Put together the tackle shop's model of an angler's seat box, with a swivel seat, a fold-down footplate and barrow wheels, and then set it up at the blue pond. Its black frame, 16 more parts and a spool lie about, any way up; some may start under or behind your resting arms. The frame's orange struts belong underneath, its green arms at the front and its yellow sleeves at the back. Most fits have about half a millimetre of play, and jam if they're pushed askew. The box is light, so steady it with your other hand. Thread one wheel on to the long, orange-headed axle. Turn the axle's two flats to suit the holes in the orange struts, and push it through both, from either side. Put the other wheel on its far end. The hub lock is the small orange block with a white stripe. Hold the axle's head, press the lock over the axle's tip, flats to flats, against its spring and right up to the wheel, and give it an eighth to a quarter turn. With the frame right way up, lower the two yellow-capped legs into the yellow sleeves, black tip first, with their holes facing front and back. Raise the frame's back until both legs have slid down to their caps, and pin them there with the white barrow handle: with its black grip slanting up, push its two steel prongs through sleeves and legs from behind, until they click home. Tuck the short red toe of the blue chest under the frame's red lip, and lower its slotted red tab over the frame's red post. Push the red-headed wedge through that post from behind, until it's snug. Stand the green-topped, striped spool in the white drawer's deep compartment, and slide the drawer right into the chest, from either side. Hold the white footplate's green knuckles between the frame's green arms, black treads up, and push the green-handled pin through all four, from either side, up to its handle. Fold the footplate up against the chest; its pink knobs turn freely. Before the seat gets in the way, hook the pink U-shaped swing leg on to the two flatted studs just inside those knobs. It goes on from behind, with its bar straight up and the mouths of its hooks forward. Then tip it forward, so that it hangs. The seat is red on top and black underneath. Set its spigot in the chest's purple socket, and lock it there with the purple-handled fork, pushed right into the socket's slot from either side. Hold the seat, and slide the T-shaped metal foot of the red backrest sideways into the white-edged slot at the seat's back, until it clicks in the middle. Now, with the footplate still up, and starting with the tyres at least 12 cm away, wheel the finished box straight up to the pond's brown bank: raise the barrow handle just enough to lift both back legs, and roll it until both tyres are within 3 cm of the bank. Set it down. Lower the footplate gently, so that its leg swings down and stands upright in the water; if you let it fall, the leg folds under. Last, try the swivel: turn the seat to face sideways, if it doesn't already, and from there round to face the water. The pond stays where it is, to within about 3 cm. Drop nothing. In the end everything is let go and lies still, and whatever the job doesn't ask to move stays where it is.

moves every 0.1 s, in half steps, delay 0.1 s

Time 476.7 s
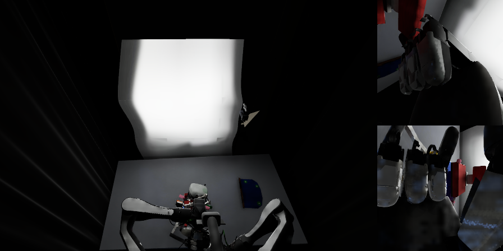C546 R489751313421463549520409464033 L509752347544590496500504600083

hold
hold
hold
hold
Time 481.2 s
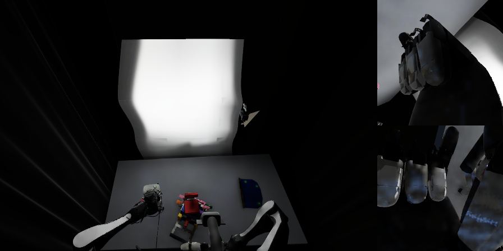C546 R489781300409500541500400500033 L450770355556583498466525591083

L498510504
L500506503
hold
hold
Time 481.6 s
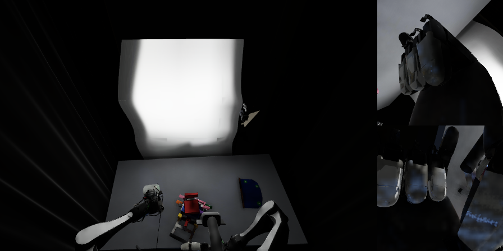C546 R489781300409500541500400500033 L449772355554584497464526590083

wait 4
R501502512
R503502523
R505502529
R506504531
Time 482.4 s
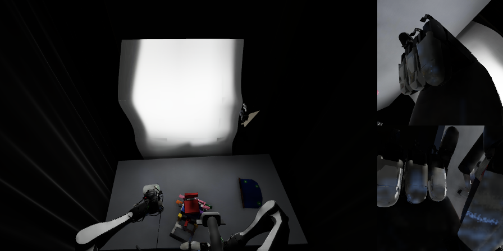C546 R488781301408500540501400501033 L449772355554584497464526590083

R507504525
R505502516
R502502516
R501502517
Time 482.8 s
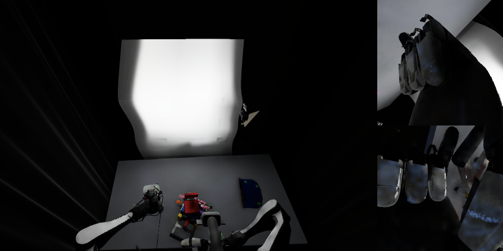C546 R489781305409500541500400500033 L449772355554584497464526590084

R501500520
R502500516
R503500510
R502502506
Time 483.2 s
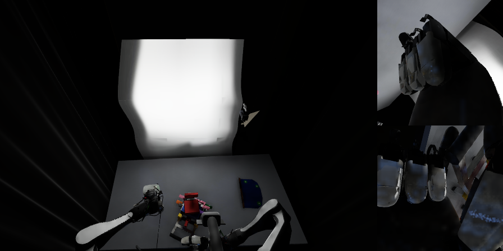C546 R489781307409500541500400500033 L449772355554584497464526590084

R502502503
hold
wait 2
R500500500501500502468
R500500500501500502468
